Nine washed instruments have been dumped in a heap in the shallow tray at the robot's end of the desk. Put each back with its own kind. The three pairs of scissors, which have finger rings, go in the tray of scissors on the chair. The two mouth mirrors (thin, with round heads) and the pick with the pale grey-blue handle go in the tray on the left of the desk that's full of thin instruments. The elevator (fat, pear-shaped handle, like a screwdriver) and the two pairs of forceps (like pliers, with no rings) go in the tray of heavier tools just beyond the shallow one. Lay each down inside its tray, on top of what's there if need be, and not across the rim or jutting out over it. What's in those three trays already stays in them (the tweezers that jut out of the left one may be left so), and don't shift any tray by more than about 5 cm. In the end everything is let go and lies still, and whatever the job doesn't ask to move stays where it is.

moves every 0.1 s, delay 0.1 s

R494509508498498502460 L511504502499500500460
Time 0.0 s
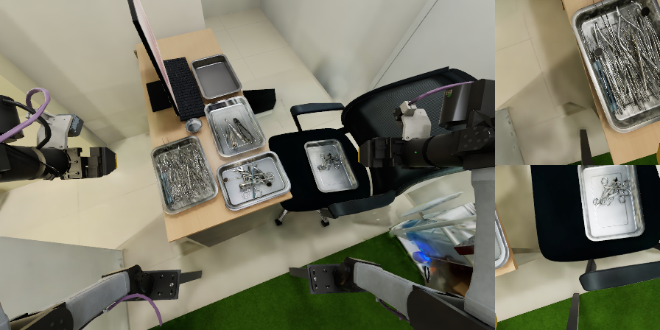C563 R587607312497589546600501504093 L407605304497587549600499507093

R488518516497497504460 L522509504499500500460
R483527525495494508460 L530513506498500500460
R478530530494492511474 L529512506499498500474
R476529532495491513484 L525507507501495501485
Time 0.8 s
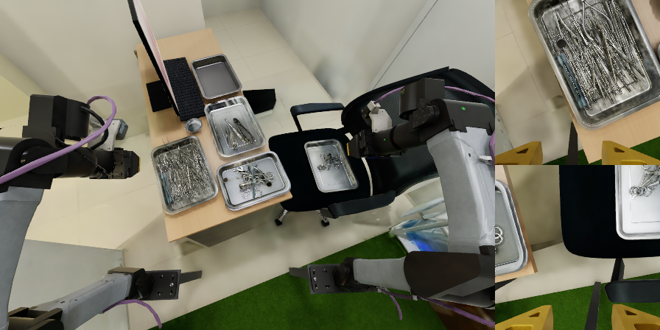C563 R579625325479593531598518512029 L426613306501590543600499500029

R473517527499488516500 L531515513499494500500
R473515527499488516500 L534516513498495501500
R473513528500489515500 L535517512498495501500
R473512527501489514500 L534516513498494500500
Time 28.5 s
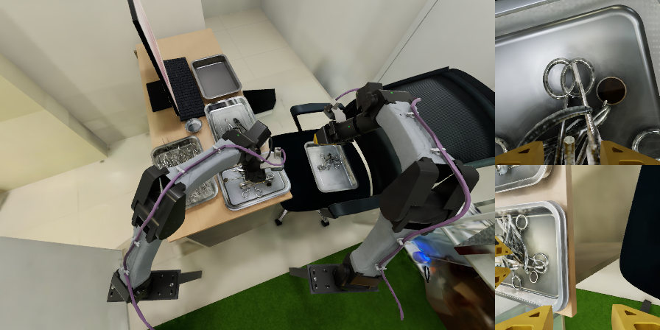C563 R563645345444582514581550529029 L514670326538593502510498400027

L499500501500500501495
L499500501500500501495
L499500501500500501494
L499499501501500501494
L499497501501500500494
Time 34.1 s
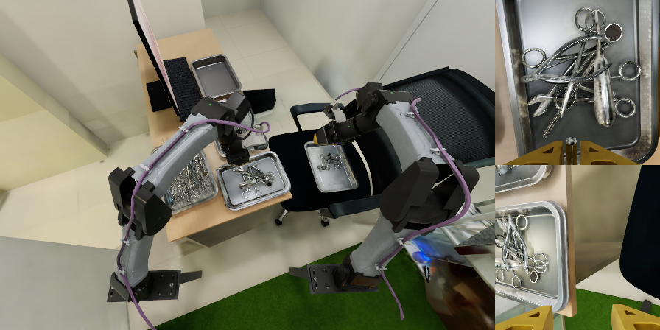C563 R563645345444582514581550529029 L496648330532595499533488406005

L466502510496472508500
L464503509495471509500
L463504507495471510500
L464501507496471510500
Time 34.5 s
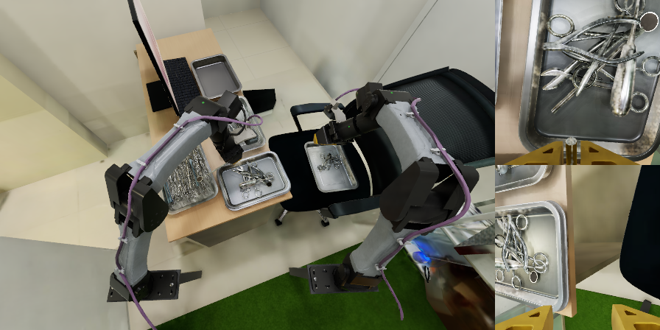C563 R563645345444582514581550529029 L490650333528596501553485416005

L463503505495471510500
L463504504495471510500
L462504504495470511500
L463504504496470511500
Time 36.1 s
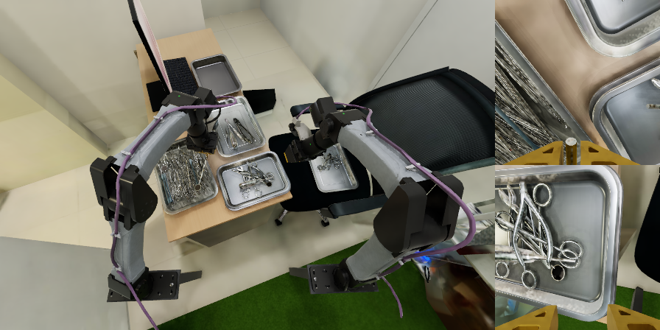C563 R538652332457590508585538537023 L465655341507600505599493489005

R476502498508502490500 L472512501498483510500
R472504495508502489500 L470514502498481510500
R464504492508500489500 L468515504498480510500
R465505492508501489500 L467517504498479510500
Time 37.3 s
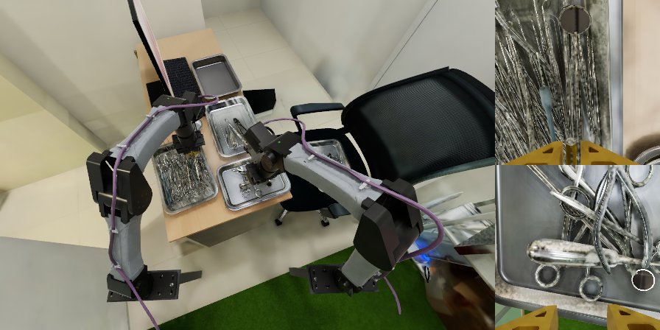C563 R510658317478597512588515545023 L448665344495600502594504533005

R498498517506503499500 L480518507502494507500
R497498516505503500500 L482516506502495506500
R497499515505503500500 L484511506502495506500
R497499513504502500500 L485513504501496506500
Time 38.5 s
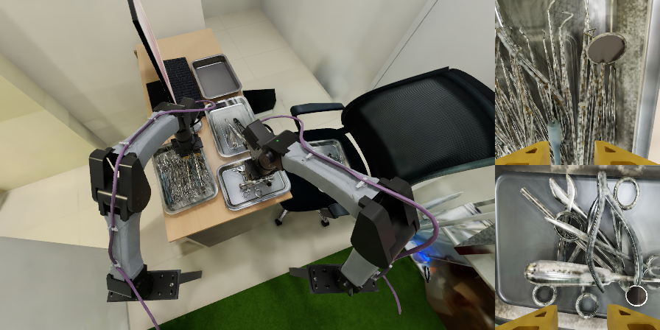C563 R510658321478596517590512543023 L446671346494600503593504536021

L487507501500497506500
L489505501501498506500
L492503502501498504500
L496502501
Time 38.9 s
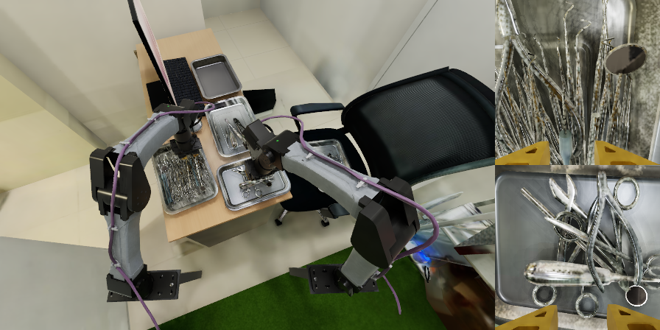C563 R510658321478596518590512543023 L443673346490599504592508538021

hold
hold
hold
hold
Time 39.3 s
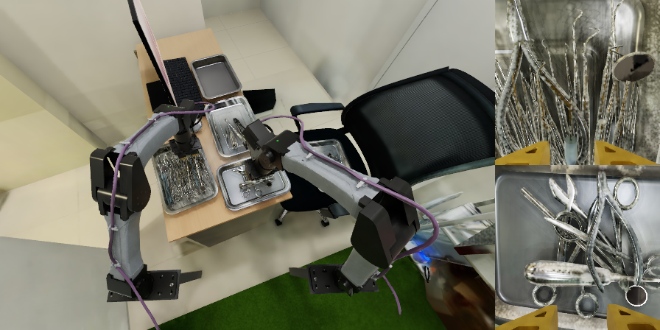C563 R509657322478596518590512543023 L442673346488599504592509539021

R501503500502501500500 L501491498
R502506501504504501500 L502481498
R503508502506506502500 L504468493500500497500
R504508501507507502500 L505454487501500495500
R502500502508506503500 L505455485501500494500
R500493504510506505500 L507446478504499489500
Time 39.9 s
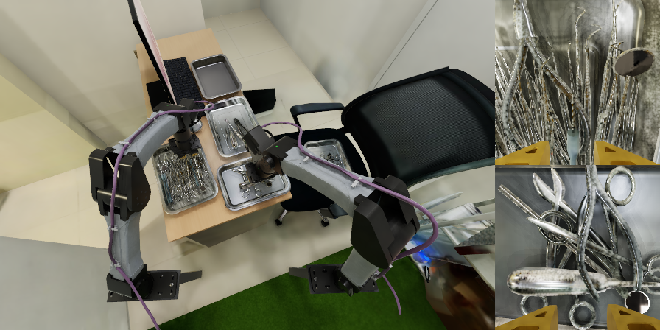C563 R511663321480596519592511538023 L442671346488599503592509539021

R500490505512506506500 L508440473506498485500
R498494506510504505500 L508443466507497481500
R496499507508503504500 L510447467508497479500
R492505509506501503500 L512455467509497478500
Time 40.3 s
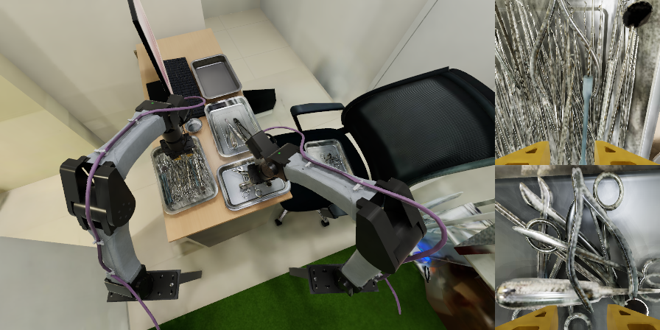C563 R512665323479594526593512534023 L441660337497600506591500542021

R492513508505501502500 L515460471510498477500
R493520506 L516461471511498476500
R495525504 L516460472512498476500
R496522502 L516460473512498477500
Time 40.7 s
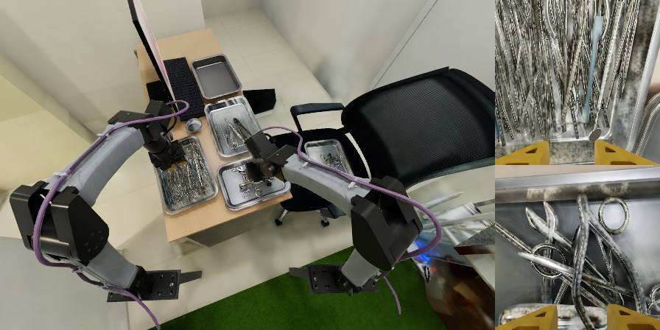C563 R509669326477592530593513533023 L441652324514598510587483547021

R496516501 L516462477512499479500
R496511500 L516466481510500481500
R498509499 L514472489509501485500
R499509498 L513474491508501487500
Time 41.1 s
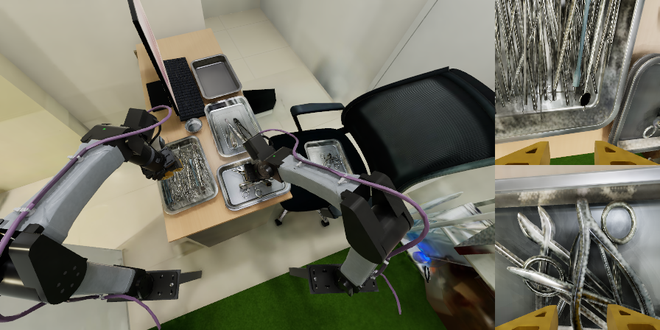C563 R508671327476592531593513533023 L442647317526595515582470548021

R499509497 L512476491508501488500
R500509496 L511475490507502489500
R500509496 L511474490508502490500
R500508496 L511475491507502490500
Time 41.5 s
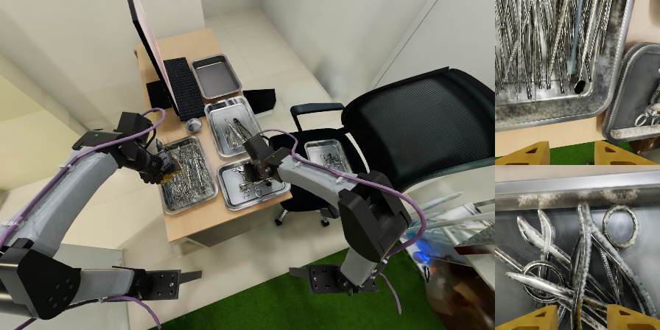C563 R508672328476592531593513533023 L443645314531594517580465549021

R500509496 L510477490507502490500
R500509496 L510477490507501491500
R500509496 L510478491506502491500
R501508495 L510479494506502492500
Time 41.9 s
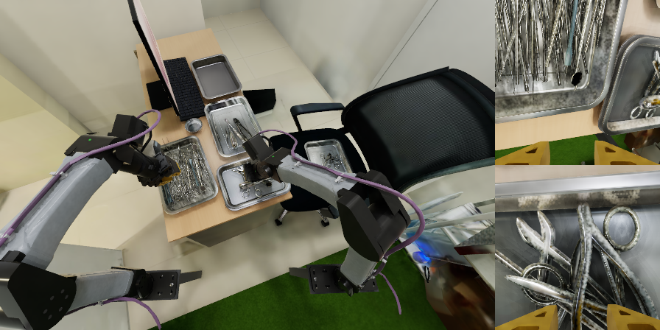C563 R508673328476592531593513533023 L443643311534592519578462549021

R501507495 L510481496506502493500
R501506495 L509482496506502493500
R501506495 L509482496506502493500
R500505496 L509481497506502494500
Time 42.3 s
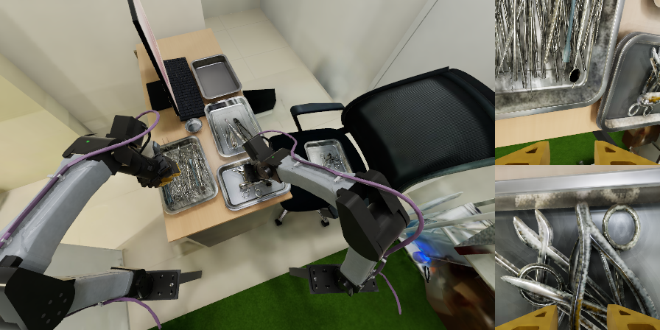C563 R508674328477592531593513533023 L444643310535592519578460549021

R499502497 L508483499505502495500
R499501499 L505490500503502496500
L504495501501501498500
L502497502
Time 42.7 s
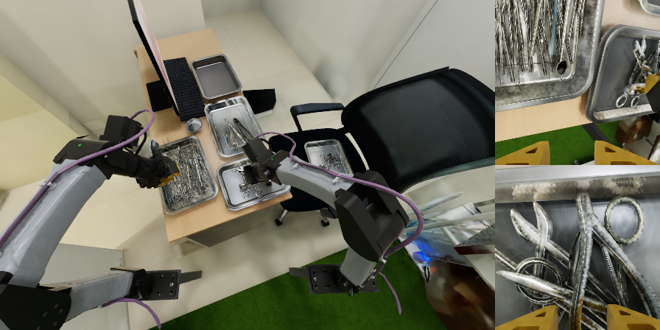C563 R508674327477592531593512534023 L445639310539589522576455546021

L500498502
L500498502
L500498502
L500498502
L500498502
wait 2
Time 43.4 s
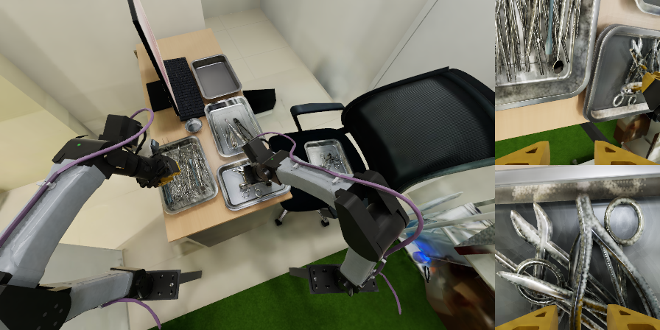C563 R508674327477592531593512534023 L446638310540589522576454546021

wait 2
R498500499
R496499498
R497499498499500500495
R497499499499500500495
R499500500499500500494
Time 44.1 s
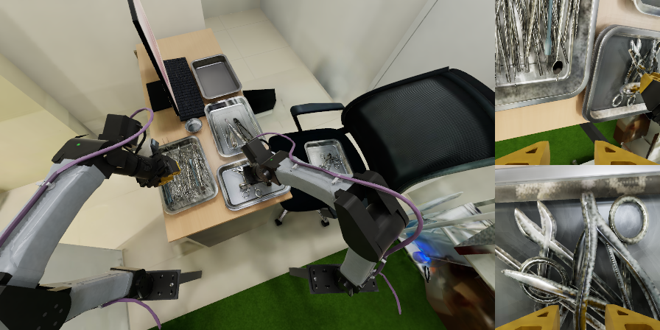C563 R507674327477592531593512534019 L446638310540589523576454546021

R499499500500500500494
R499499500500500500494
R499499500500500500495
R499499500500500500495
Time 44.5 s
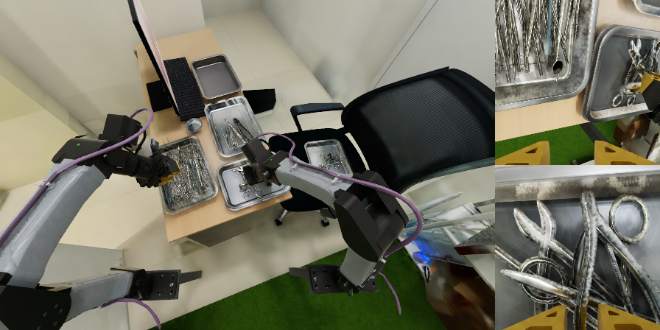C563 R507675326477592531593512534012 L446638310540589523576454546021

R499499500500500500495
R499499501500500500495
R499499500500500500495
R499499500500500500495
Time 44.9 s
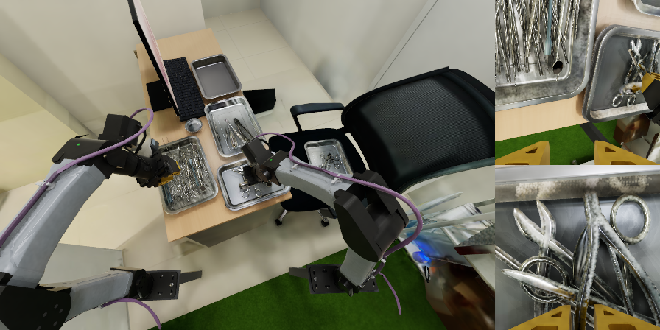C563 R507675326477592531593512533008 L446638310540589523576454546021

R499494500500500500507
R499488500
R500479500
R500471500
R502460499
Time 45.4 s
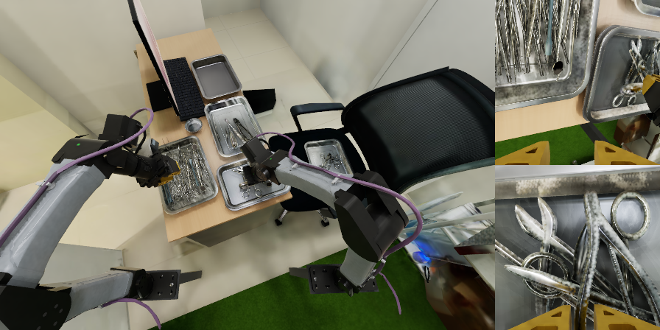C563 R507673326478593530594511533008 L446638310540589523576454546021

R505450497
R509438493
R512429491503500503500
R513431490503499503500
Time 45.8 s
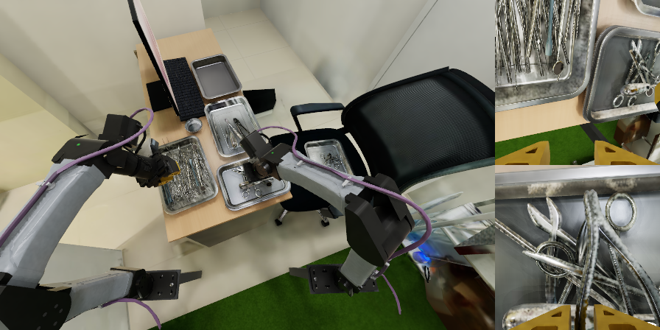C563 R509662325479593529594511533008 L446638310540589523576454546021

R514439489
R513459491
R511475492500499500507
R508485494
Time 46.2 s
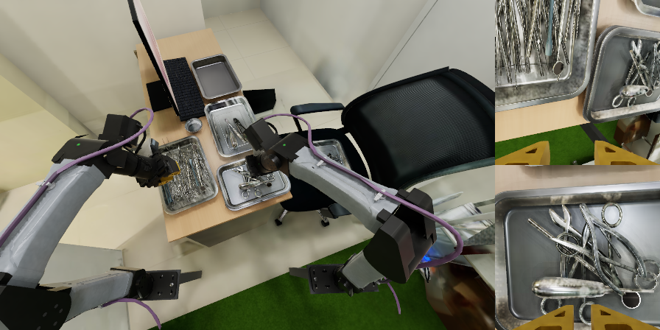C563 R510650323477592531593512533005 L446638310540589523576454546021

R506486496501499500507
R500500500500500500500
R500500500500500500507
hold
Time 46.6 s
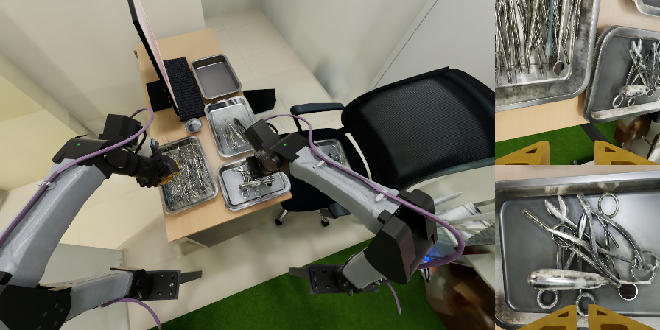C563 R511651322479593529594511533001 L446638310540589523576454546021

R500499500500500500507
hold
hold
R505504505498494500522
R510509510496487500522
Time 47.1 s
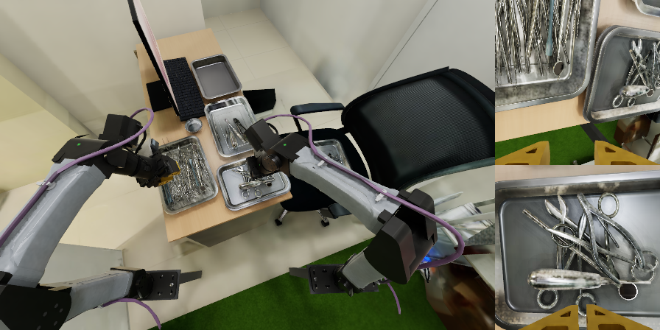C563 R511651322479593529594511534005 L446638310540589523576454546021

R512513513494481500512
R514516514492477500500
R510516509491474501500
R507515505490471503500
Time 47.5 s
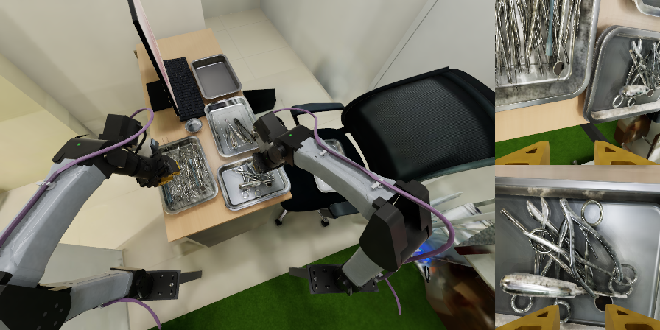C563 R516654328478595523589510545021 L446638310540589523576454546021

R506514503490471504500
R506513502491473505500
R505511499492477505500
R503509497493481505500
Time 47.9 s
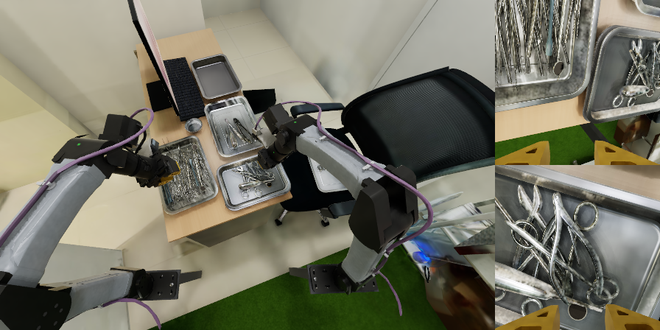C563 R520658333472595511575515564021 L446638310540589523576454546021

R502507496494484505500
R502507497494487505500
R503507498494488505500
R503507499494489505500
